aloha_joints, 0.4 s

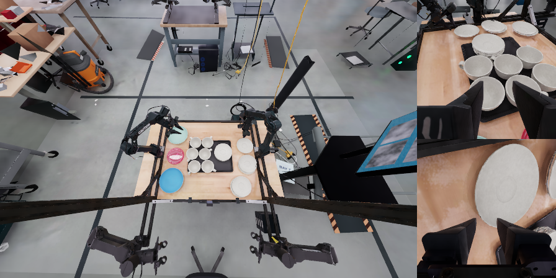R joints -66 109 65 -73 -15 -57, 179 -327 58, -50 9 -86, -84 17 51, 30. L joints 64 70 56 -60 60 71, 130 224 241, -27 -84 -47, -95 30 2, 32. Camera -301 4 1055, 41 0 -91, 0 -100 0
[1.109, 1.216, 0.977, -1.051, 1.051, 1.231, 0.40, -1.148, 1.904, 1.131, -1.268, -0.267, -1.003, 0.37]

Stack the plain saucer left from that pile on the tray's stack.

[1.109, 1.216, 0.977, -1.051, 1.051, 1.231, 0.40, -1.217, 1.923, 1.120, -1.296, -0.227, -1.135, 0.37]
